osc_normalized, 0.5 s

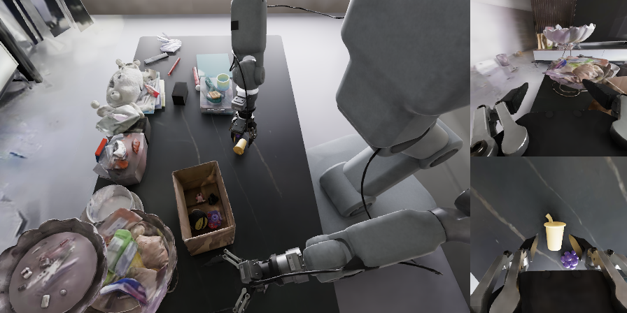R 251 -270 38, 12 13 -98, 74 -67 0, 64. L 535 208 180, 95 -15 -26, -14 -99 3, 100. Camera 502 323 894, -20 -52 -83, -94 35 0

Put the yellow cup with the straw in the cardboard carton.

[0.012, 0.009, -0.088, 0.000, 0.000, -0.003, -0.18, 0.000, 0.000, 0.000, 0.000, 0.000, 0.000, -1.00]
